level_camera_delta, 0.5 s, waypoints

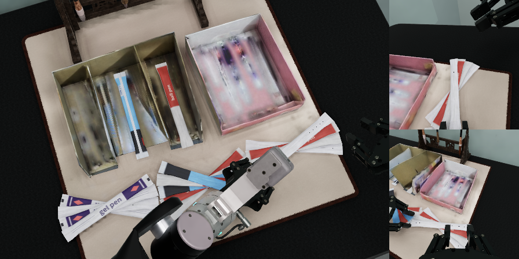R 264 852 289, -61 47 64, 72 -1 69, 28. L 116 955 249, 54 63 56, 64 12 -76, 27. Camera 1000, 0 95 33, 100 0 0

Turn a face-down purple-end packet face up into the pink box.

R500500500500500500499 L504513503500500500501
